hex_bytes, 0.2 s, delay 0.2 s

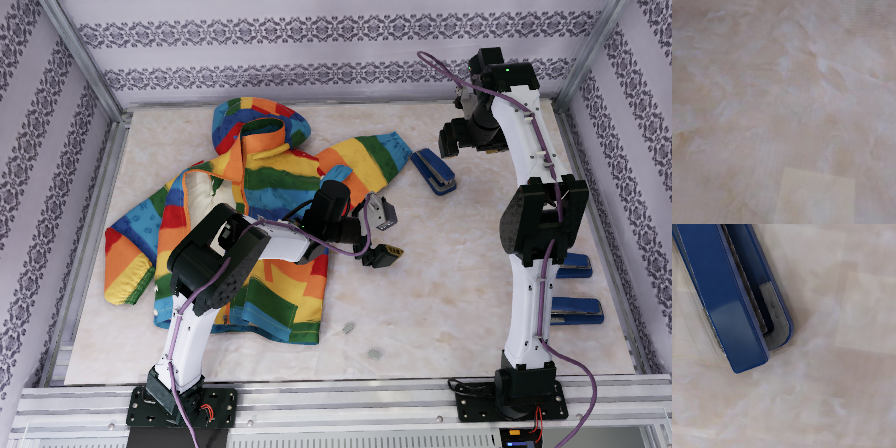R 268 809 633, -2 98 18, 99 0 12, 79. L 110 901 486, 91 39 13, 15 -1 -99, 85. Camera 953, -1 87 49, 100 1 0

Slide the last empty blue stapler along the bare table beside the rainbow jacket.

8387D588382381576C2B58008008008008008001C3
